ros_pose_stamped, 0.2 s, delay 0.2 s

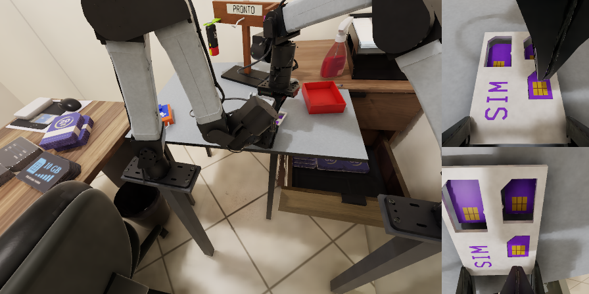R 254 35 40, -23 4 -97, -29 -96 3, 0. L 219 61 10, 80 -25 -54, -29 -96 0, 67. Camera -241 4 438, 62 29 -73, 28 -95 -14
right_pose: {position: {x: 0.2537, y: 0.0346, z: 0.0401}, orientation: {x: -0.982, y: 0.147, z: 0.119, w: 0.004}}
right_gripper: {position: 0.0000}
left_pose: {position: {x: 0.2186, y: 0.0609, z: 0.0096}, orientation: {x: 0.868, y: -0.131, z: 0.473, w: 0.070}}
left_gripper: {position: 0.0669}

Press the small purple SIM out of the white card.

right_pose: {position: {x: 0.2545, y: 0.0304, z: 0.0325}, orientation: {x: -0.980, y: 0.151, z: 0.128, w: 0.007}}
left_pose: {position: {x: 0.2186, y: 0.0611, z: 0.0093}, orientation: {x: 0.868, y: -0.131, z: 0.473, w: 0.070}}
left_gripper: {position: 0.0255}
